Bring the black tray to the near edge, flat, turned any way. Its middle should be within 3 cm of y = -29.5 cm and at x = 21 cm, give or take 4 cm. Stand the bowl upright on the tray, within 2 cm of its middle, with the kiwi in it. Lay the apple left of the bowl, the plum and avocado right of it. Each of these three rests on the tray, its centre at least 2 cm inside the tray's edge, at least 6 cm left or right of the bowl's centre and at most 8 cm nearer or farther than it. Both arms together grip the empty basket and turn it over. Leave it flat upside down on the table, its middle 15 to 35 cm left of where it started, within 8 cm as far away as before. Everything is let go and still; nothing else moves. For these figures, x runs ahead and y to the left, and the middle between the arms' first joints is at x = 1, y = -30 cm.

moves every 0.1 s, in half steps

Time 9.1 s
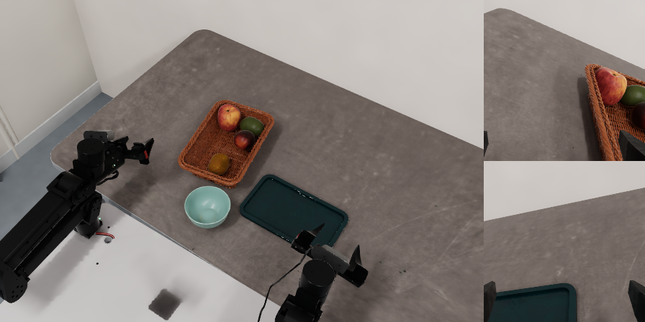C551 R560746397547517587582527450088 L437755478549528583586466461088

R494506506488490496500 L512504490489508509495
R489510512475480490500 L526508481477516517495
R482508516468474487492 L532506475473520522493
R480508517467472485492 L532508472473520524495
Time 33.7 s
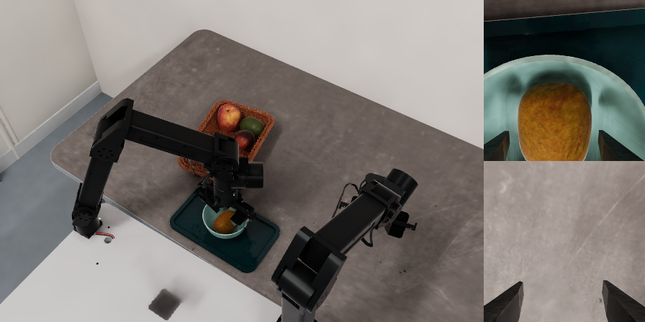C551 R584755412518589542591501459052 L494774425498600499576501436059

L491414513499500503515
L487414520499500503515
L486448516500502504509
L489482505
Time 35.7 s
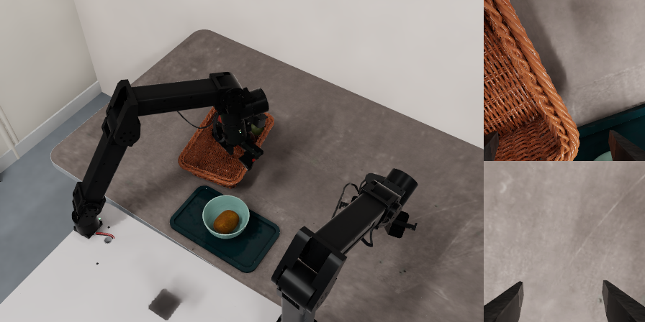C551 R584755412518589542591501459052 L503762461510599494561489421074

L510500612503526479500
L505500608504526481500
L501500599505524482500
L496502588506522484500
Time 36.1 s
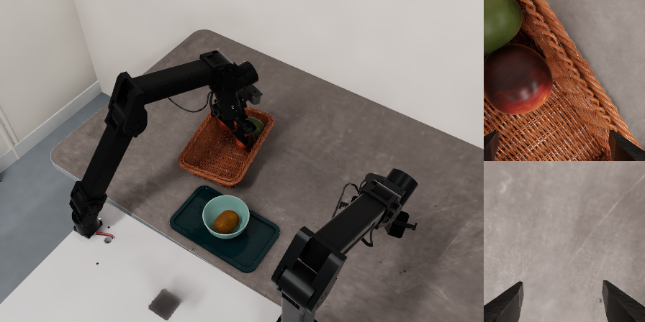C551 R584755412518589542591501459052 L502763486520598496548487413074

L496500571506518484500
L498498553506514487500
L503498531504510491500
L508498512500506493500
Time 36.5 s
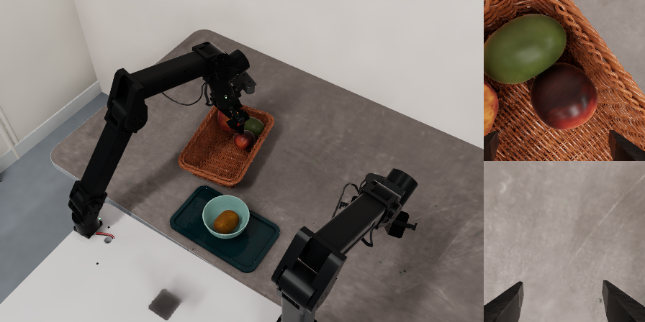C551 R584755412518589542591501459052 L500763495524597498541488410074

L510500501498504494500
L509498499497502495500
L509500499
L508500497
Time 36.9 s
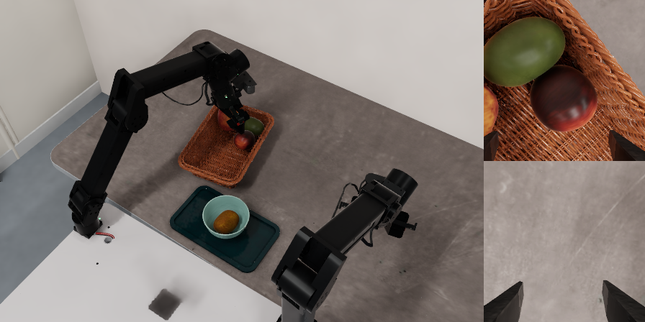C551 R584755412518589542591501459052 L501763495525597498540488409074

L506500498
L506498501
L506500501
hold
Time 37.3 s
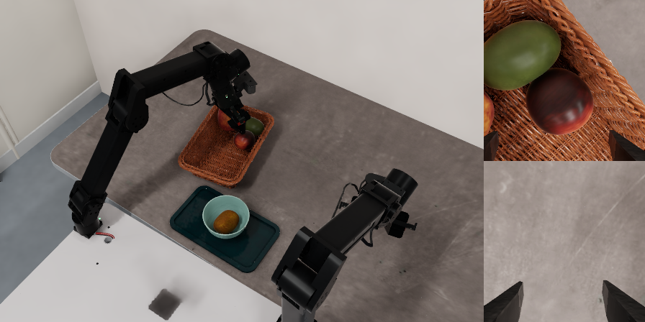C551 R584755412518589542591501459052 L502763495526596496539486409074

hold
hold
L502502496506506506500
L507504493513512513500
L507512488520518520495
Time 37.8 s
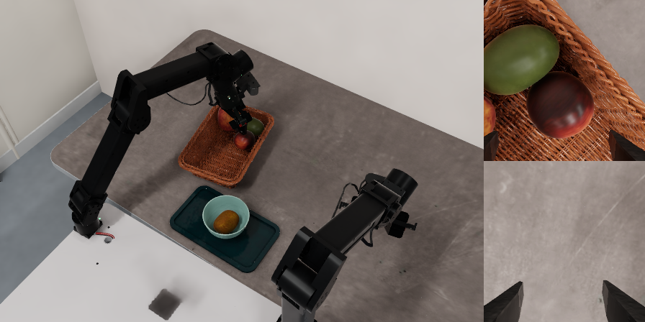C551 R584755412518589542591501459052 L503763495524597499537490408074

L508520486522520524495
L506536494518516521495
L506546498516514518500
L505552504511508510500
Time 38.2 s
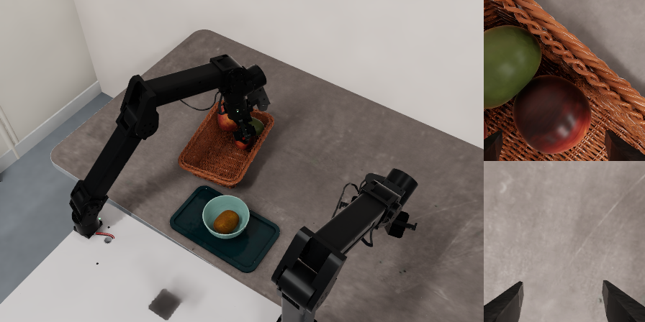C551 R584755412518589542591501459052 L505770493511599508525505403068

L504552510506502506500
L506546510
L505542508
L502526506
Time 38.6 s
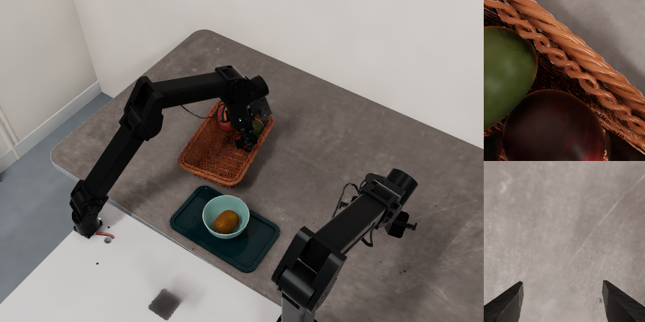C551 R584755412518589542591501459052 L506779494510599509524506403068

L500514504
L499506503503500501460
L498504504501500502460
L497502502501500502460
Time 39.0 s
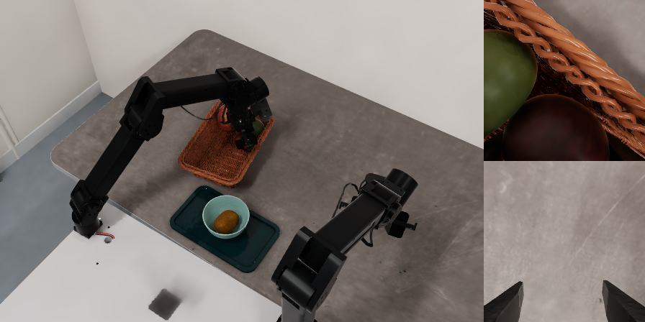C551 R584755412518589542591501459052 L506780494511599510524507403062

L497502502501500502460
L497502502501498502460
L497502502
L496486500
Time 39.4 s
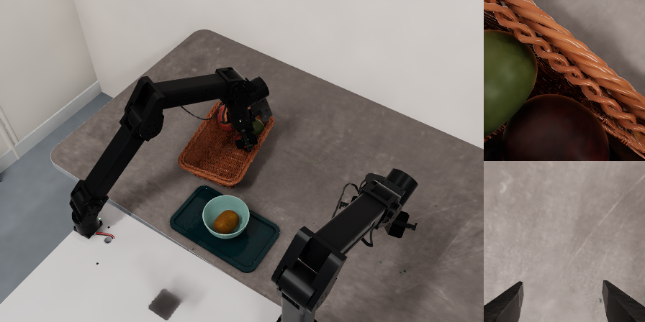C551 R584755412518589542591501459052 L506780494511599510524507403062

L494472499
L494444494
L495424492
L493410481
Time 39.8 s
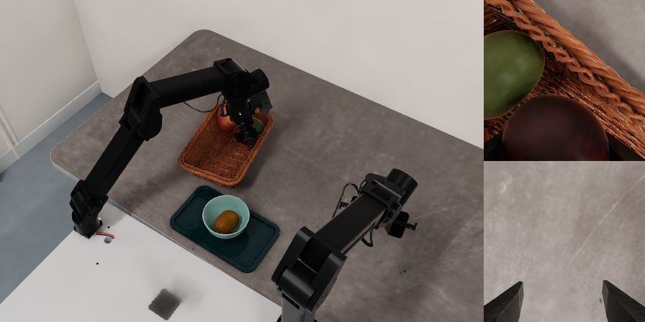C551 R584755412518589542591501459052 L505770494510599510524508403062

L491408470
L492444477
L492476488
L493496497
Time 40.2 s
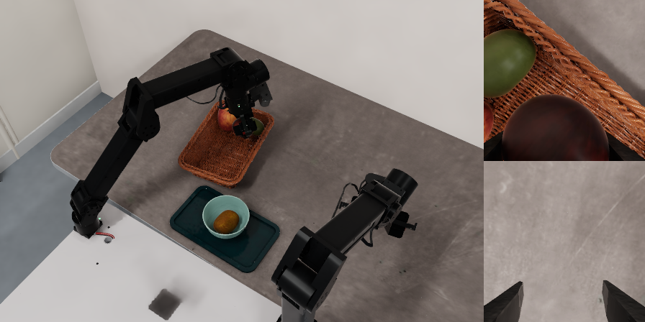C551 R584755412518589542591501459052 L505761490510599510524507403062

L497496499
L497496499
L498496501
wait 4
L501498468500510500490
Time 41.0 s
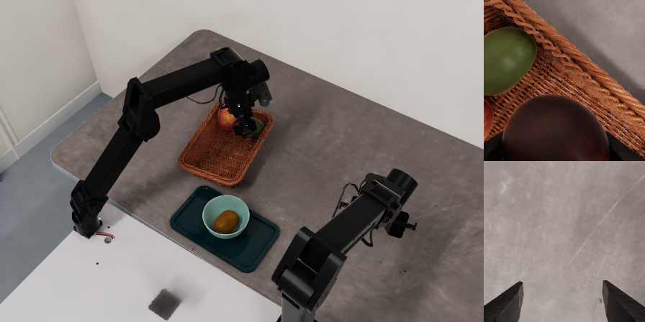C551 R584755412518589542591501459052 L504761490509599510524507403062

L502500440499518503490
L507498436500518500490
L509498435500520500490
L505498433500522500490
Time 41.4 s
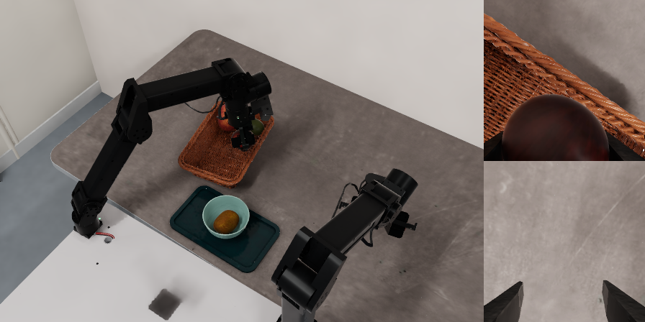C551 R584755412518589542591501459052 L504761478508599508513507401062

L503498427501524502490
L506498449500518500490
L504500450500516500490
L501500442501518502490
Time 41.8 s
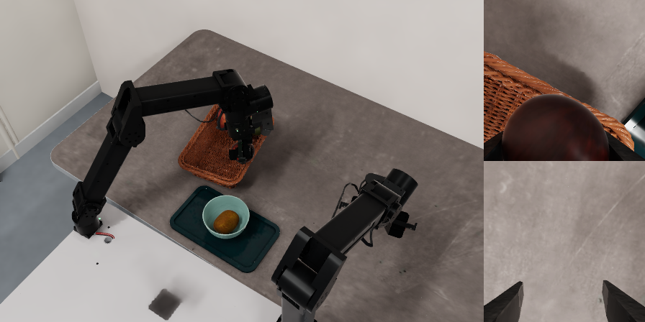C551 R584755412518589542591501459052 L504761467508599507502507400062

L504498424501524502490
L505498445500518500490
L502500451500516500490
L503500441498518501490
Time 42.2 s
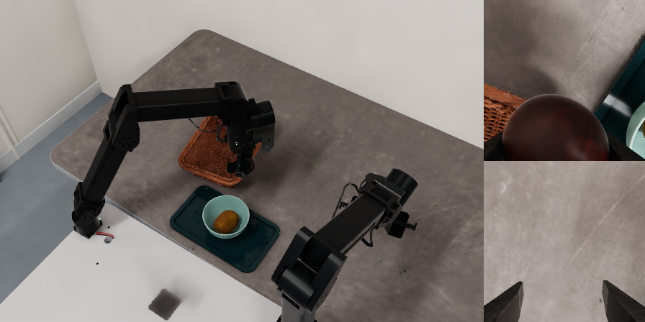C551 R584755412518589542591501459052 L505761455507600507490507401062

L503498422499524503490
L502498444498518501490
L498500449498516501490
L497500440499518503490
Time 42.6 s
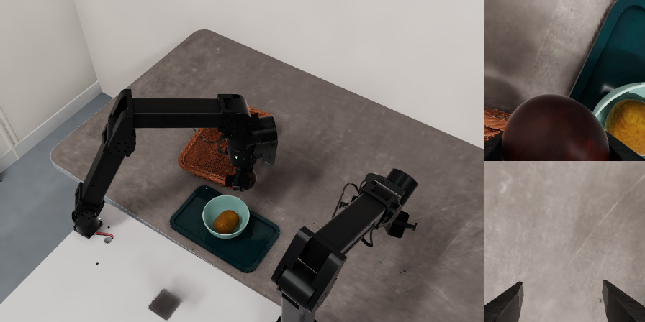C551 R584755412518589542591501459052 L505761444507600505479507402062

L502500421499524503490
L501500445498516501490
L498500452499514503490
L497500440499518503490
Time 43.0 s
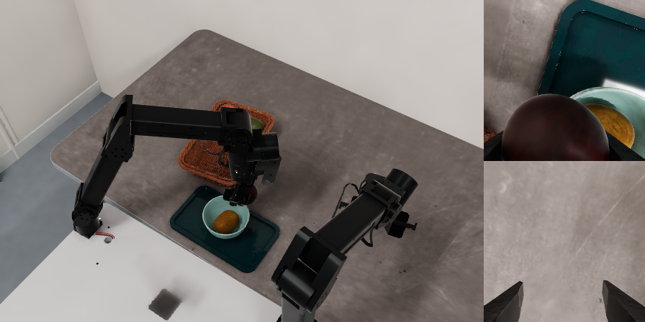C551 R584755412518589542591501459052 L506761433506600505468506406062

L499500420499524503490
L501500445498516504490
L499502451498514504490
L497504440498518504490
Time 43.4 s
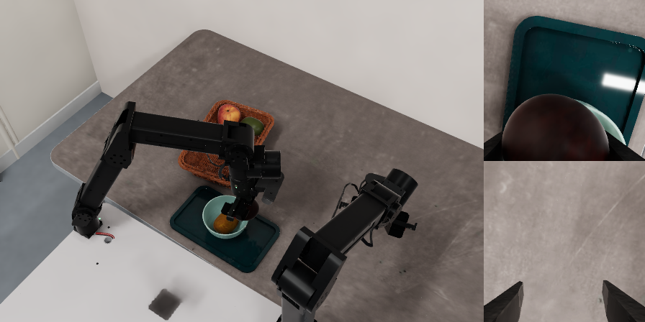C551 R584755412518589542591501459052 L506761421506600503458506410062

L499504420499524506490
L499504446499516503490
L497518454499514503490
L498532449499516503490
